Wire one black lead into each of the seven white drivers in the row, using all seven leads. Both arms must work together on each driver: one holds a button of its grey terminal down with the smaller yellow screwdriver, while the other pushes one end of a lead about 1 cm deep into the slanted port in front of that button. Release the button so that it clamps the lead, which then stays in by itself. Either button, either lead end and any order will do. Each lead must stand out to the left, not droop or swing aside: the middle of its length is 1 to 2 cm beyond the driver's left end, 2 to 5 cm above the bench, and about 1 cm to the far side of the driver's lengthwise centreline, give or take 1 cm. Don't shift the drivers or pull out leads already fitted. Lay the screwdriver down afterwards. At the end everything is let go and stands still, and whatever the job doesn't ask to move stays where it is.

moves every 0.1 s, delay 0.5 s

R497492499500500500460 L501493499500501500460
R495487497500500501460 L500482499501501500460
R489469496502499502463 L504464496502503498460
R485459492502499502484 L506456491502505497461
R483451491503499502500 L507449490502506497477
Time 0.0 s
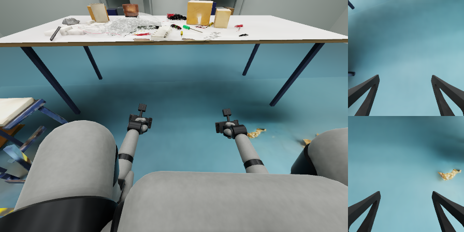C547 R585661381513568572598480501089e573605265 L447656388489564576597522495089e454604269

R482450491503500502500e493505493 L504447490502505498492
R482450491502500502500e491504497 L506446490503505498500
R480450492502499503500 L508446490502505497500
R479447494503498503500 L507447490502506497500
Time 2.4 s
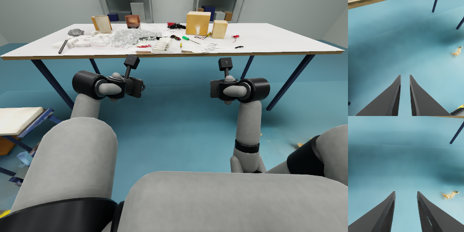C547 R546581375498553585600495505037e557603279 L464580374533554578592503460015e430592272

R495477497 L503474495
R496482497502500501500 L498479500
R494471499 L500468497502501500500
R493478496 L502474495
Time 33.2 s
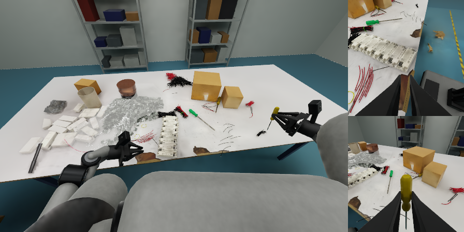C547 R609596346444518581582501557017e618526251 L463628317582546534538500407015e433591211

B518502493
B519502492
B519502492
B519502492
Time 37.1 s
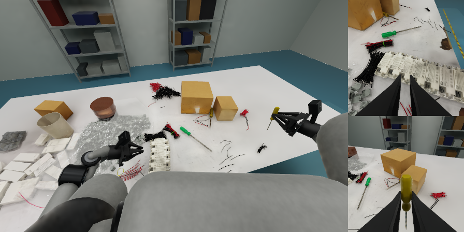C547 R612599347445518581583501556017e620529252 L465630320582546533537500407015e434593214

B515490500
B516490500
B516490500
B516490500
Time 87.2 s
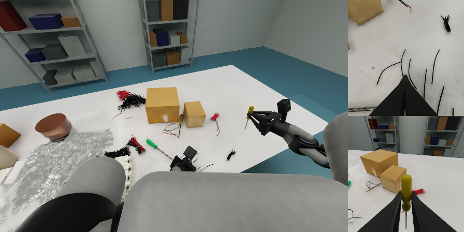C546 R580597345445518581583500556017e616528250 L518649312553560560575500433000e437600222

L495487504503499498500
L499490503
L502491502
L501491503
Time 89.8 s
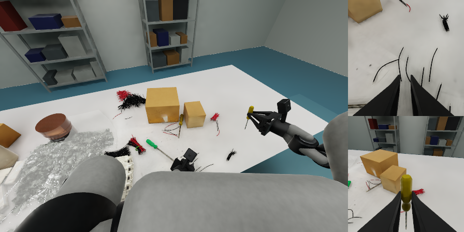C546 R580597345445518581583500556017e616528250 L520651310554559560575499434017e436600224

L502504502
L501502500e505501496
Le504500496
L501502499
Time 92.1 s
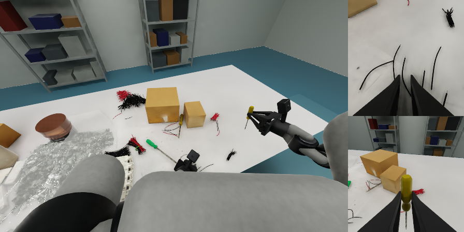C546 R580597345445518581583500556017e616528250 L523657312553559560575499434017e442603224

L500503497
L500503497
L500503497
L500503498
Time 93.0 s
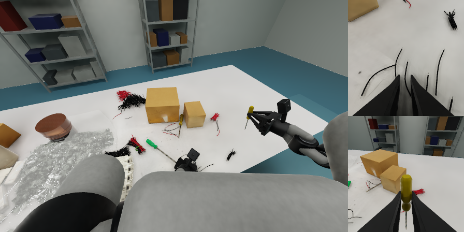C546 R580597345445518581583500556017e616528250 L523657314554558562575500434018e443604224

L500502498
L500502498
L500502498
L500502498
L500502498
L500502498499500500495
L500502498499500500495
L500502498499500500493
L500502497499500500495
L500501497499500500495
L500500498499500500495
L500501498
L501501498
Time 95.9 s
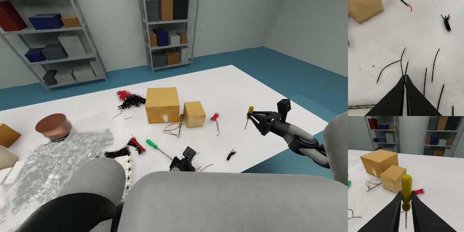C546 R580597345445518581583500556017e616528250 L518650311554560560575499434003e437600222

L495486505503499499500
L498488505
L500490505e496497505
L500490506e496498506
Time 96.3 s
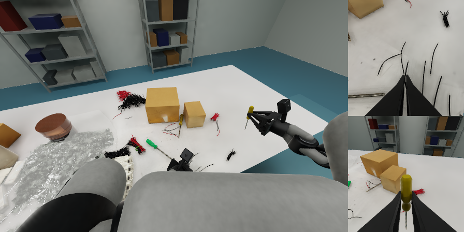C546 R580597345445518581583500556017e616528250 L515650309554561558575498434003e433597222

L500490506
L500490506
L500493504
L500493504
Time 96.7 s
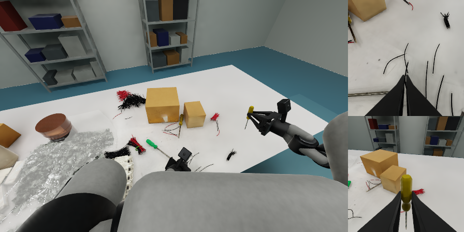C546 R580597345445518581583500556017e616528250 L513648309553560559575499434003e431596222

L501495503
L501497501
hold
hold
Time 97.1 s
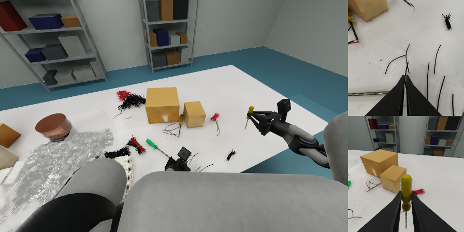C546 R580597345445518581583500556017e616528250 L513647310553560560575499434003e430596223

hold
L493496501500501502500
L485494501501503503500
L473492504503505506500
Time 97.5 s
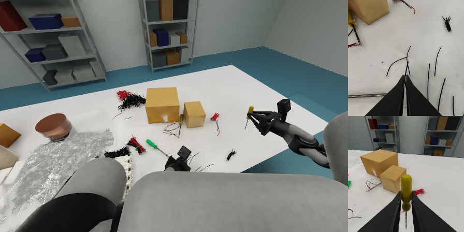C546 R580597345445518581583500556017e616528250 L513646311553559561575500434003e428594225

L465492504503507508500
L463491505503507509500
R495500499 L462493505503507509500
R490500499500499501490 L462495504503507509500
R487501499 L461496503503507509500
R492501499 L474497504503505506500
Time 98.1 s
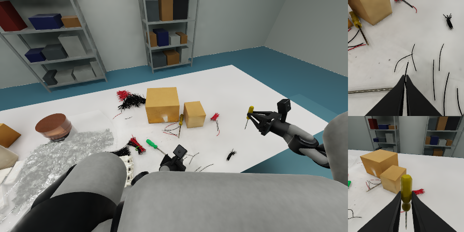C546 R580597345445518581583500556017e616528250 L504644312554560559572504430003e418584234

R483502498499498501490 L474499504502505506500
R473503497498496501490 L468499504502506507500
R465503497498495502490 L458501505503508510500
R478501499 L471502503502506507500
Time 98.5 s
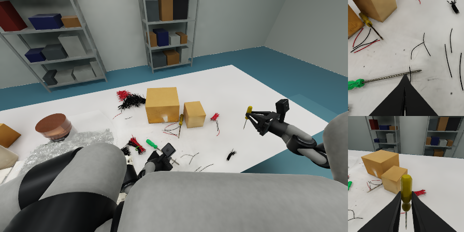C546 R578597345444517581582500557017e616528250 L492642313553563557565513425000e407568245

R477502498499498502490 L472502502501505507500
R470503497499497502490 L468500503502506507500
R462503496499495502490 L459500505503508510500
R475502498499497502490 L472500503502506507500
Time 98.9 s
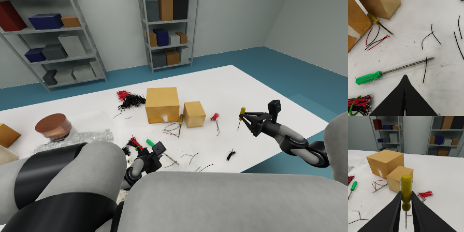C546 R568599344440518578579503561017e617531251 L479640315551565556557523421000e403553251

R476502499499497502490 L473500503502506507500e502484499
R470503498498497501490 L468500503502507507500e503484497
R462502496498495502490 L461497509504508509500
R474500498500497502490 L475493512505506506500
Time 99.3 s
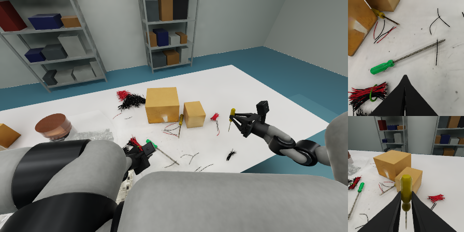C546 R557600343435517574576505565017e617534252 L467640316549568555549530418000e403543254

R476502499499498501490 L475499502502506507500
R469504497498496501490 L470501499503507508500
R461503495498495503490 L461501500504508510500
R475500498500497502490 L475500500502505507500
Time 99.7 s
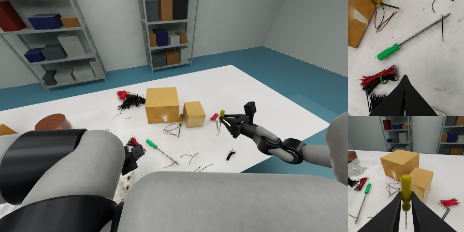C546 R547601343432518571573508568017e616539254 L456641316548570553542535416000e403536255

R475502497499497502490 L478500498503505507500
R470504497498497501490 L475500495504507509500
R462503496498496502490 L466501495505507511500
R475501497499497502490e495519504 L478501496503505507500
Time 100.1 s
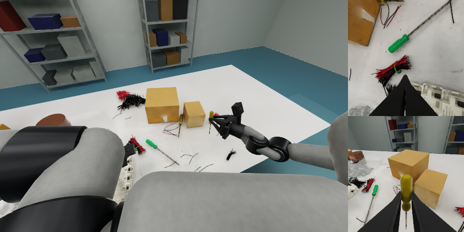C546 R536603342428517567569511571017e615545257 L446640318546571553531543415000e404532256

R475502497499497502490e494520504 L479501495504505507500
R470505496498496502490 L475500494505507509500e500499495
R461505495498495503490 L467501493505507511500e500499495
R476503497499497501490 L482498501504505506500
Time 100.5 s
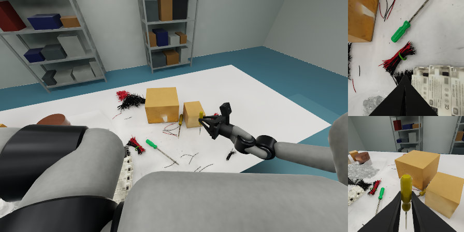C546 R522604341424517563565513575017e613552261 L435639317543573554518552416000e404529256

R477504497499498501490 L483497503505505505500
R471506497498497501490 L475499498506507508500
R462505495498495502490 L468500495506508511500
R475502496499497502490 L481501495503505507500
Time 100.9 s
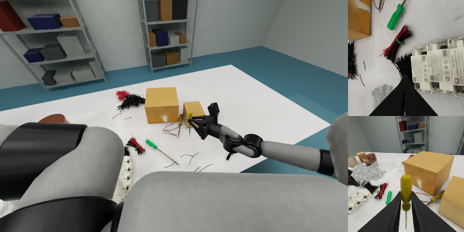C546 R510604341420515558560516579017e610560264 L424641313538575554505556418000e405528256

R476503497498497502490e487520503 L484502496502504505500
R470506497498497501490e483524504 L483502497504505506500
R462505495498496502490 L481500502506505507500
R474501496499497502490 L492494515507505504500
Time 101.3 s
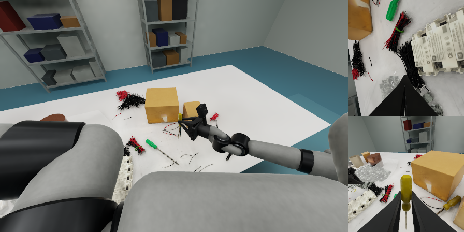C546 R501605340417514555556518581017e606567267 L418639314537573557495563423000e405528255

R476506497499497502490 L496499517507503503500
R470509498499496502490 L499511506504502502500
R462510497498495502490 L501517500
R476508498499497501490 L500512502
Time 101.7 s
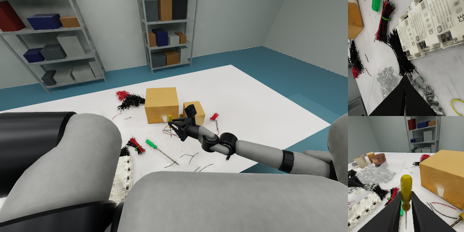C546 R488607339414514550551521583017e600577270 L410642308533577555485562423000e405529253

R477506498499497501490e482522502 L500507503
R470506498499496501490e476524502 L499506501
R461505495498495503490 L500507500
R474504495498497502490 L499506500
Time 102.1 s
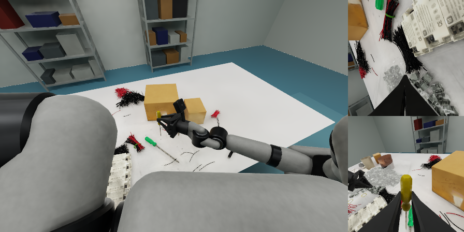C547 R479601339411512544546523586017e596580276 L412636314534574558482566427000e409525253

R475505493498496502490 L499504500
R470508492498495502490 L499504499
R462510489497493503490 L499504499
R475504491498495502490 L499504499
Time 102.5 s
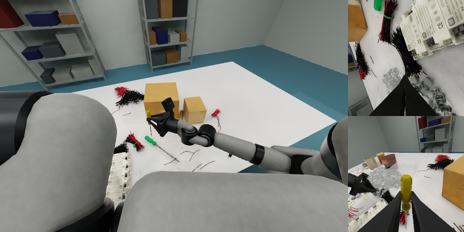C547 R471598339409511540542525587017e591583279 L416632315534573559482567428000e412523253

R476505492499496502490 L499503499
R471509490498494502490 L499502500
R463511485497492503490 L499501501
R476504490499495503490e479511497
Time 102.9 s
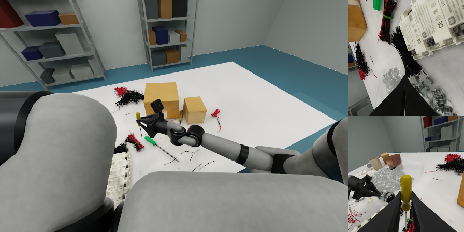C547 R461600338407510536537528589017e583587281 L416633315534573559481567428000e412523253

R476504491499496503490e479511496
R470508490497495503490
R465509489497494503490
R476503491499495503490
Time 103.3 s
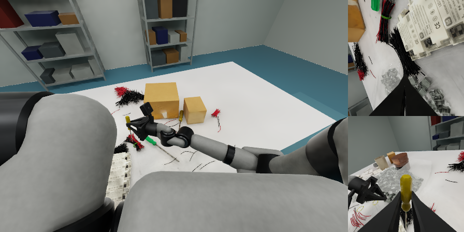C547 R448603334404508527528531591017e573590282 L416633315534574559481566428000e412523253

R480504492499496503490
R481507493499496502490
R482511492498497501490
R484505493499497502490
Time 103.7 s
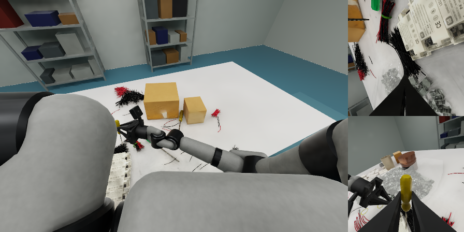C547 R438606331402506521522534591017e564593282 L416633315534574559481566428000e412523253

R490503494
R495505496
R496508496
R496510495
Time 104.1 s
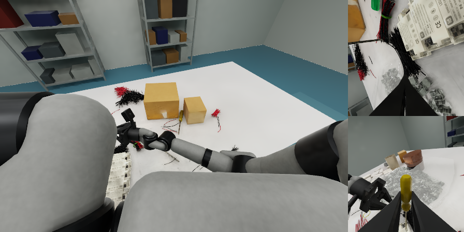C547 R431609329401504516517536592017e557594283 L416633315534574559481566428000e412523253

R496509495
R496507496
R497507496
R498507496
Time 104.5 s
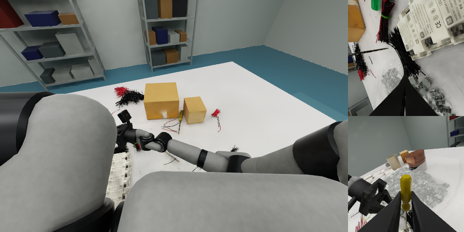C547 R428610329401503515515536592017e554594282 L416633315534574559481566428000e412523253

R498506496
R498503497
R498501497
R499501498
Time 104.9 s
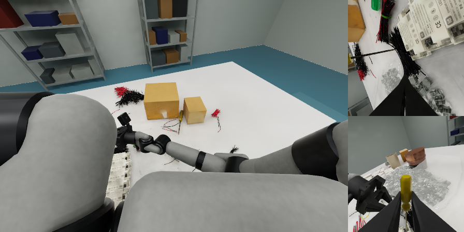C547 R427613328401503515515536592017e552594282 L416633315534574559481566428000e412523253

R499502498
R499502498
R499501498
hold
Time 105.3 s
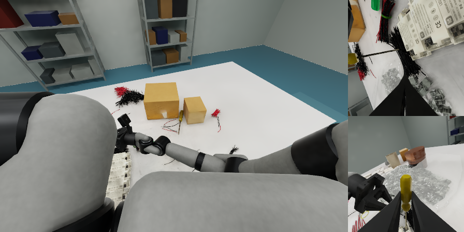C547 R427614328401504515515536592017e552595281 L416633315534574559481566428000e412523253

hold
hold
hold
R501496501 L500499499500500500518
